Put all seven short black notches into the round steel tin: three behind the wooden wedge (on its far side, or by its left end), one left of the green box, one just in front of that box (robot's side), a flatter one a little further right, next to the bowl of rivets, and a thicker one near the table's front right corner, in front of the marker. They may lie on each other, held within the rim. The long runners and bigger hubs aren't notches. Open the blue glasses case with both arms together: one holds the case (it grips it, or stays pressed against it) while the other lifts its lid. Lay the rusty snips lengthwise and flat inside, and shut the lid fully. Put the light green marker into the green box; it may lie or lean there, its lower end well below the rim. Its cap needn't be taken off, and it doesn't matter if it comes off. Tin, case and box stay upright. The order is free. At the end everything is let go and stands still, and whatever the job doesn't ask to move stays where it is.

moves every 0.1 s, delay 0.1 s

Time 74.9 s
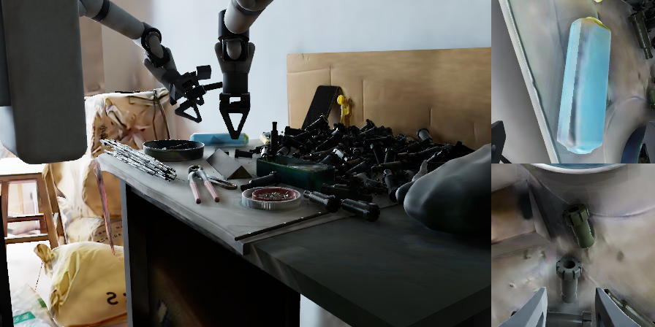C512 R495540518500600500502500600031e502458432 L470531573564567463515441421089e400452526

R507499501
R502501503
R500504503
R499505504
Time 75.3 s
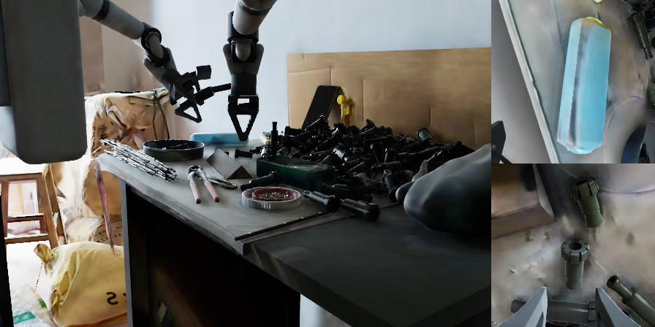C512 R500541517501600499502501600031e502458432 L470531573564567463515441421089e400452526

R497504504
R496504504
R495503505
R495503505
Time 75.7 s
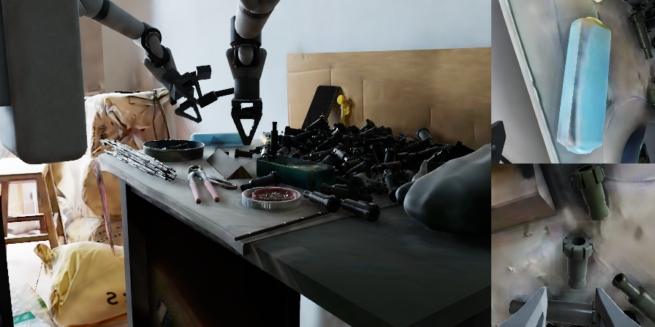C512 R501544516501600499502501600031e502458432 L470531573564567463515441421089e400452526

R495502505
R495500505
R495498505
R495498505
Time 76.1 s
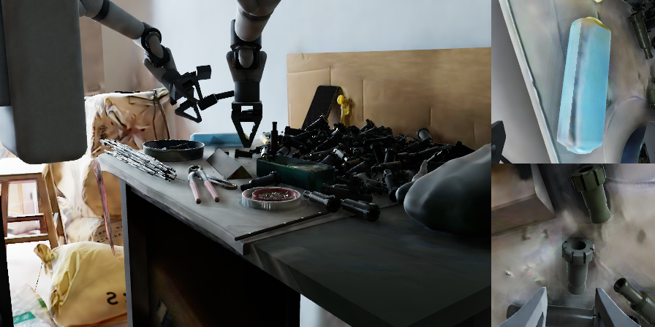C512 R501545516501600499502501600031e501459432 L470531573564567463515441421089e400452526

R495498505
R497498503
hold
hold
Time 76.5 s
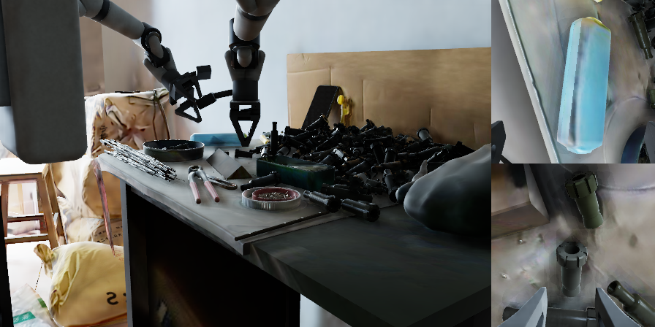C512 R500544517501600500501500600031e501459433 L470531573564567463515441421089e400452526

hold
R500504500500499500500
R501508499500498500500
R501511499
R500510500
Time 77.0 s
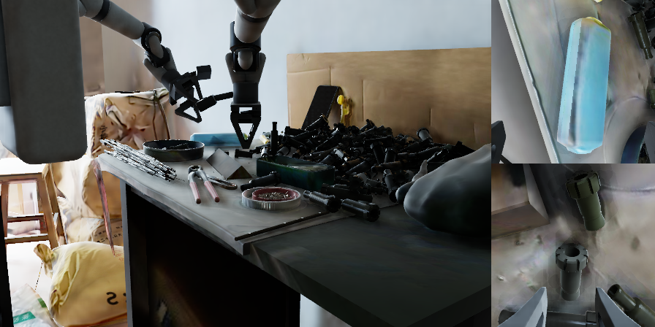C512 R500546517501600500499500600031e501460433 L470531573564567463515441421089e400452526

R498508501
R498506501
R499505500
R499505500
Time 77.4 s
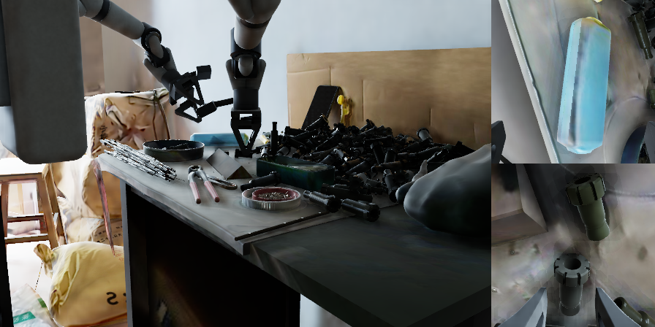C512 R500549517501600500499500600031e500461434 L470531573564567463515441421089e400452526

R499505500
R499505500
R499503500
R499502500
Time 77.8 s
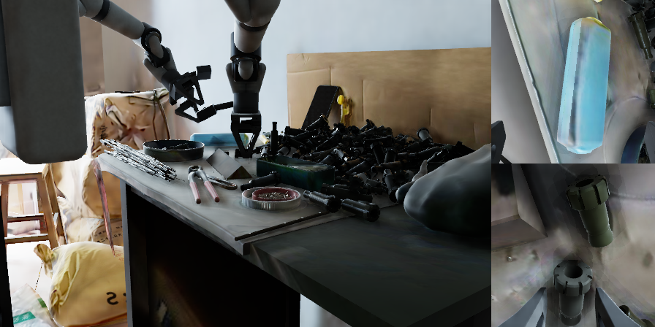C512 R500551517501600500499500600031e499462434 L470531573564567463515441421089e400452526

R499501501500500500469
R500501501500500500469
R500500500500500500484
R500500500500500500488
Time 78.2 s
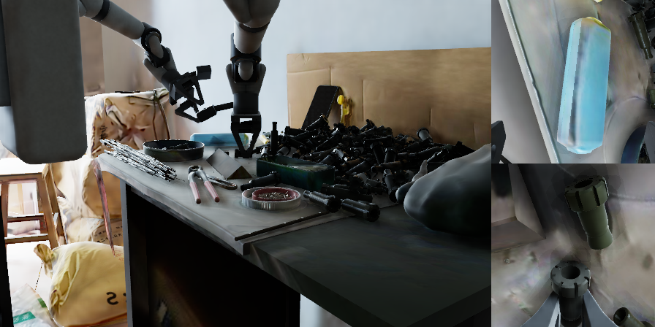C512 R500551517501600500499500600013e499462434 L470531573564567463515441421089e400452526

R500500500500500500488
R500501500500500500488
R499500500
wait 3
R501488499
R500476500
R497469500
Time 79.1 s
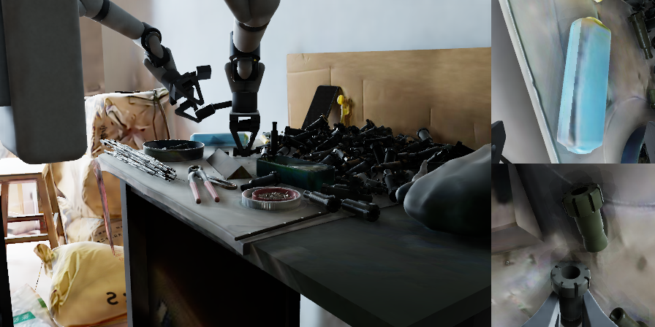C512 R498547518500600501498499600013e500461434 L470531573564567463515441421089e400452526

R495469498499500498490
R482482496499498499490
R473493497499496499490
R467499497498496500490
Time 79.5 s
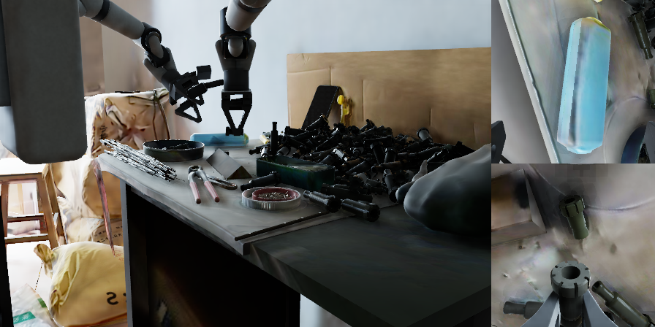C512 R494539519502600502496498600013e502457432 L470531573564567463515441421089e400452526

R466500497498497500490
R462497501500496501490
R460498500500495501490
R463500499499496500490
